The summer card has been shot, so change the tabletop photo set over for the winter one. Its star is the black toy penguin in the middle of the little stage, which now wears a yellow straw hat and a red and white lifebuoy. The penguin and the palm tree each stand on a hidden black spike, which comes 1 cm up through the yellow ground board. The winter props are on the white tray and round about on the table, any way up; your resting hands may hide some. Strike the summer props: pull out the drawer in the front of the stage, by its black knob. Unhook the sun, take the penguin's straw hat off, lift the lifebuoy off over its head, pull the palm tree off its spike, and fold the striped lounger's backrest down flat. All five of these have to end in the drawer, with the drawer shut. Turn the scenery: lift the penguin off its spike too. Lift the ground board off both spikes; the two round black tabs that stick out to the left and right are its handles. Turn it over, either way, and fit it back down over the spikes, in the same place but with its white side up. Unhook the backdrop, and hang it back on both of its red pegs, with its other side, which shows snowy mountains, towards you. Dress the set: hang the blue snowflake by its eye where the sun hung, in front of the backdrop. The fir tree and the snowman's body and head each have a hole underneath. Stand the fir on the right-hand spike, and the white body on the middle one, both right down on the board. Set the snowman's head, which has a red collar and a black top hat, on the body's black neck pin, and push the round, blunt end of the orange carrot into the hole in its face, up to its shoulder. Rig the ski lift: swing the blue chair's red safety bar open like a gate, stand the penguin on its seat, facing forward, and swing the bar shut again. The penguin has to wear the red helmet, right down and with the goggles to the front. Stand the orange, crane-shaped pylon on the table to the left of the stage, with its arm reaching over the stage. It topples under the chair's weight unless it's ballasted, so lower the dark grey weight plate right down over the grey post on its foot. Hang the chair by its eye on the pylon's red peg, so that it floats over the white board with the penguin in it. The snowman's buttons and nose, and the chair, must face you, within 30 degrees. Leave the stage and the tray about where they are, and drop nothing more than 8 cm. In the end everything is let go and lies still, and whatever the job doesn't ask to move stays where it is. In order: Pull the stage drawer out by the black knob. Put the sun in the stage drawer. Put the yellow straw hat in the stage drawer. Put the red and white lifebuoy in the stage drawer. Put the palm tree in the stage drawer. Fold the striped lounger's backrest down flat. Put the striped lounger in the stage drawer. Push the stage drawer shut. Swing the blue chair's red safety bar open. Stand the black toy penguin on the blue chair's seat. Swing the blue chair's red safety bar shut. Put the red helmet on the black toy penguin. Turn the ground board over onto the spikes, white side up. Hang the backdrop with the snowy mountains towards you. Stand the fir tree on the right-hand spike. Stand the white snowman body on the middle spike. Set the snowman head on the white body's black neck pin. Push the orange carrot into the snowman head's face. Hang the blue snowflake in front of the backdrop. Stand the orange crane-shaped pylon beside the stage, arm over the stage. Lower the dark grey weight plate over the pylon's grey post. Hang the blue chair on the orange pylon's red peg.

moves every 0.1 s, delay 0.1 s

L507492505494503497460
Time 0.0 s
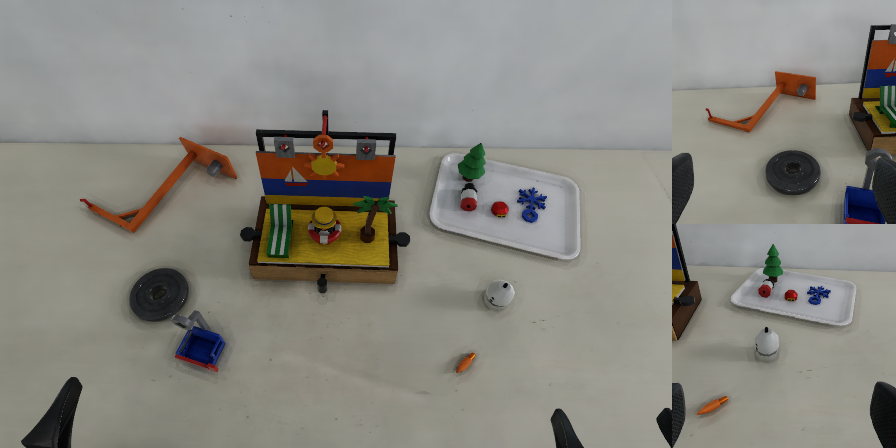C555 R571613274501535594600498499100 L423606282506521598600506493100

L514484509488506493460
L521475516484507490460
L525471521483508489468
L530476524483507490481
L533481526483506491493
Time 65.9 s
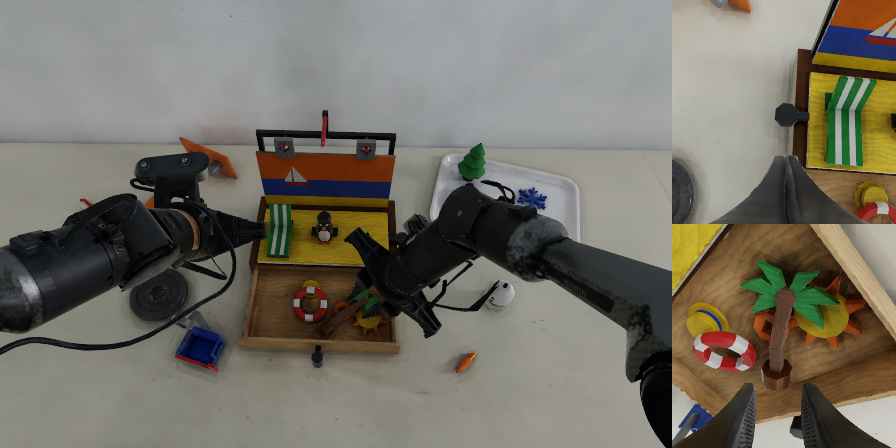C555 R512639315452588500564536432025 L463620336506579561600493500000

R530479498513492488500 L537518525508504505500
R527480499512492490500 L533516521506503504500
R531478499514492488500 L527518521505503503500
R535476499516491487500 L523521523504502503500
R526481500513493490500 L515516516503502502500
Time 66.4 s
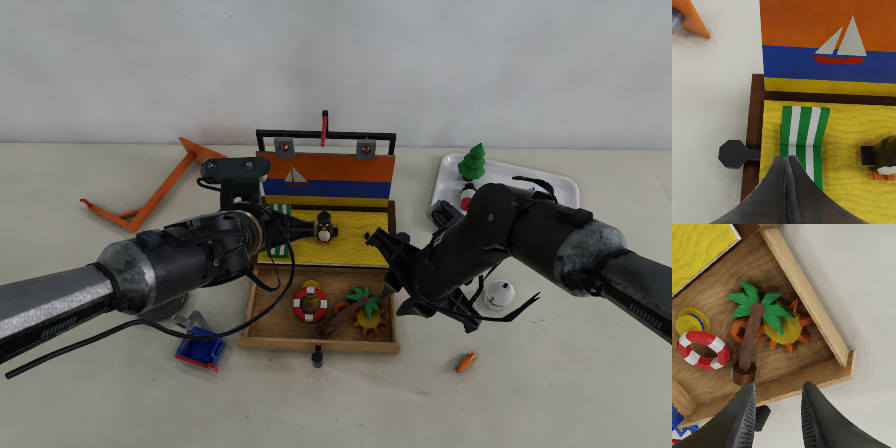C555 R523631313465593509576534445025 L475627345503574567600499496000

R527480501514492489500 L510509508
R531478501516491488500 L506502502
R525482501513492490500 L506500500
R527479502514492489500 L506501500
R531477502516491488500 L505501500
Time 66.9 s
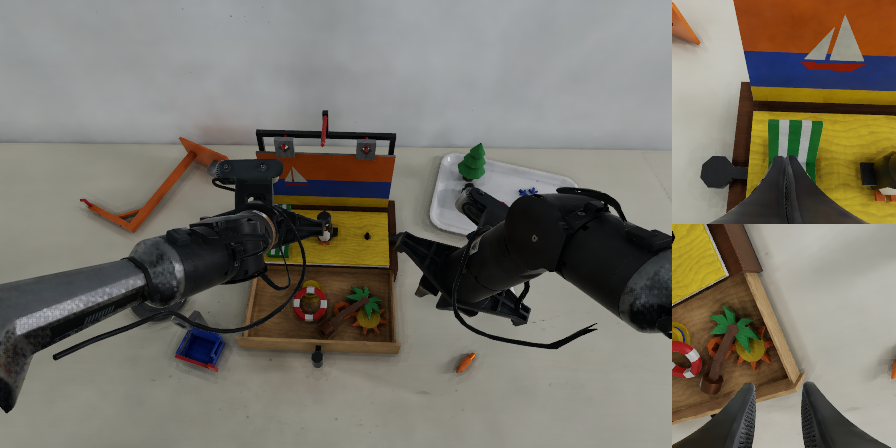C555 R534624312477595522585531458025 L477630348503573569600500496000

R524481502513492490500 L505501500
R527479502514491489500 L503501499
R530476501516491488500
R524480502513493490500
R526478502514492489500
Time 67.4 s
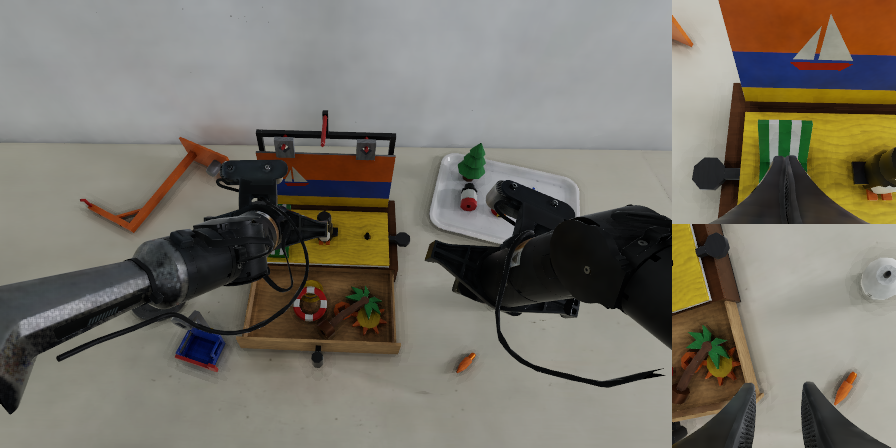C555 R545616311487593535593524471025 L479630348504572569600500494000

R531476502516491487500
R524480502513492490500
R524479502513492490500
R523479502513492490500
R524479502513492490500
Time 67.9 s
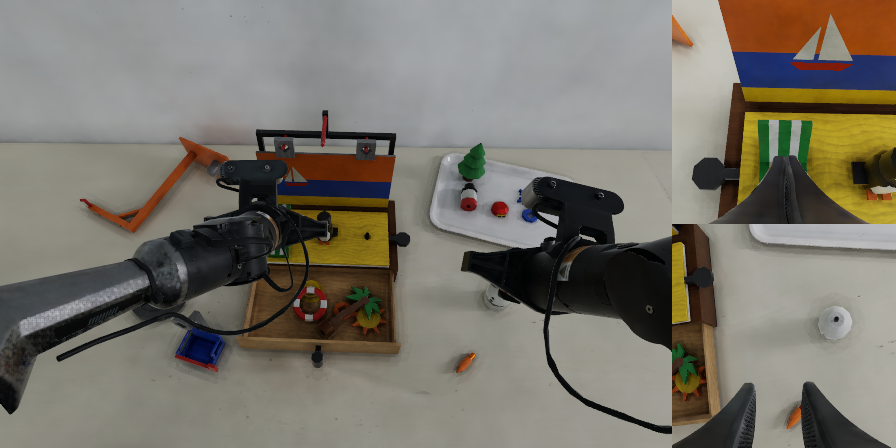C555 R555610311495588548597515483025 L479630348504572569600500494000

R516484502510494492500
R513486502508495493500
R512486502508495494500
R513486502508495494500
R511487502508496494500
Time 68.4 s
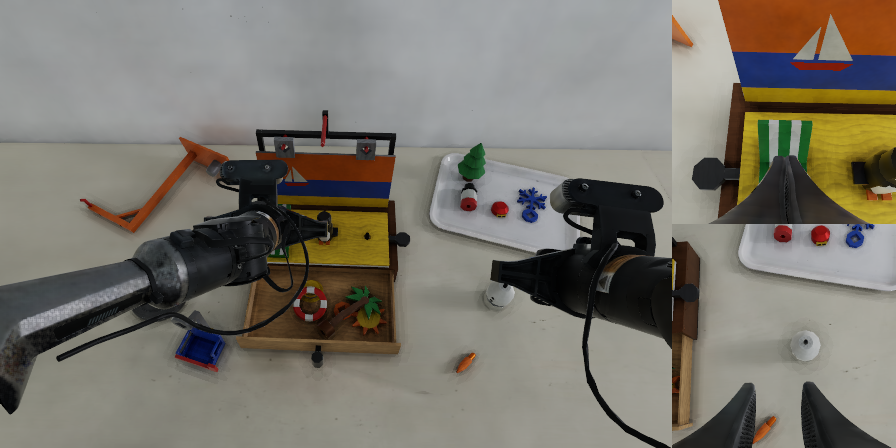C555 R561605310499583556599508490025 L479630348504572569600500494000

R509488502507496495500
R509489502506497495500
R509489502506497495500
R508489502506497496500
R506490502506497496500
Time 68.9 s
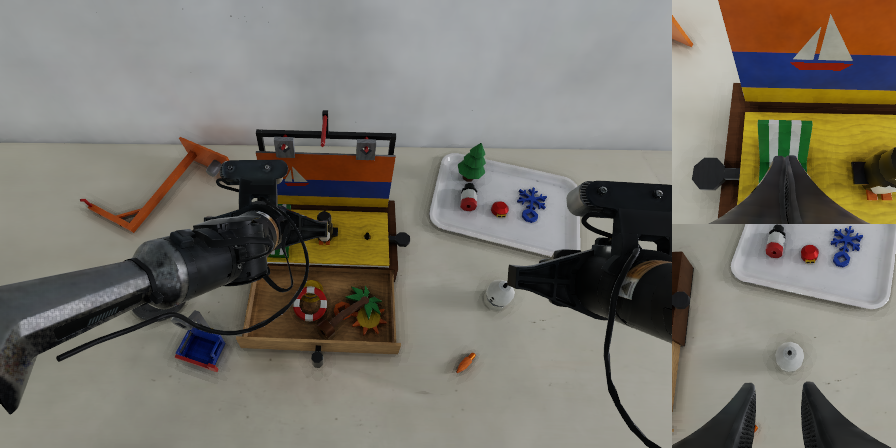C555 R565603310501580561600503494025 L479630348504572569600500494000

R504491503505497497500
R502493502503498498500
R501493502503499499500
R500493502503499499500
R500494502
